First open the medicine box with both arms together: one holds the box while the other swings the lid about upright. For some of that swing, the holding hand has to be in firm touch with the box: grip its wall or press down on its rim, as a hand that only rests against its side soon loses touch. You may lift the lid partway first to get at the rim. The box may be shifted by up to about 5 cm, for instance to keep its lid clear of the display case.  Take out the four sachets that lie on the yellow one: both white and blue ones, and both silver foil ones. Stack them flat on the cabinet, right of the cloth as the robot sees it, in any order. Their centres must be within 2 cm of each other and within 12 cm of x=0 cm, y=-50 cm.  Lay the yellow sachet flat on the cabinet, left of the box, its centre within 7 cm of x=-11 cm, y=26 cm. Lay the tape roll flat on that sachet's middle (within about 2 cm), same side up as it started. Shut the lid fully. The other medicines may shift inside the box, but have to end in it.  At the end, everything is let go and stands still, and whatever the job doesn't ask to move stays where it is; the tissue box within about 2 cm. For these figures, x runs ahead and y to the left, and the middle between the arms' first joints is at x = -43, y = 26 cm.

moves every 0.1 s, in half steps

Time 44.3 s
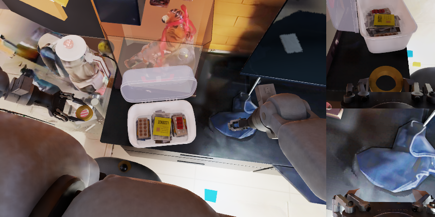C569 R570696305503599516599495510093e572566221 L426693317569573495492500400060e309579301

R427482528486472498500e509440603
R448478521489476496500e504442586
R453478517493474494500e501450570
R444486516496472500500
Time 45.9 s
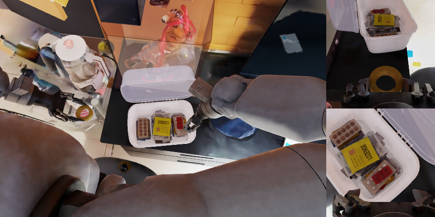C569 R521696311478597512555502583093e569551260 L426693317569573495492500400060e309579301

R448510486507466510500
R448510486506466513500
R469506490501480508500
R480506494502482504500e499512507
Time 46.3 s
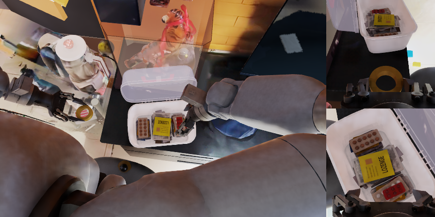C569 R512697309469595510537502593093e568552264 L426693317569573495492500400060e309579301

R472506495504478505500e500514509
R470506496505480506500
R483506497502488504500
R488504499502490504500
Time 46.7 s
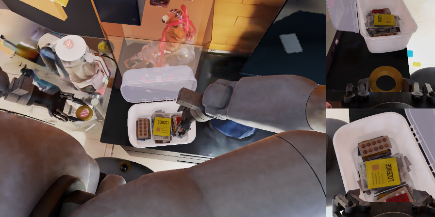C569 R507698309465593509527501596093e568554266 L426693317569573495492500400060e309579301

R487502499503488503500
R488504497501488502500
R486504498502490504500
R488504499503490503500
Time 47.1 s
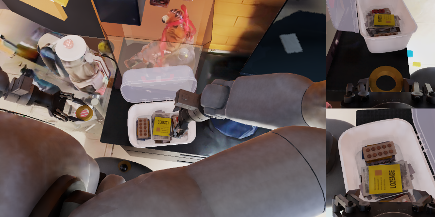C569 R503699308462592507518500598093e567555268 L426693317569573495492500400060e309579301

R490504498503490501500
R491502500501492502500
R496502502
hold
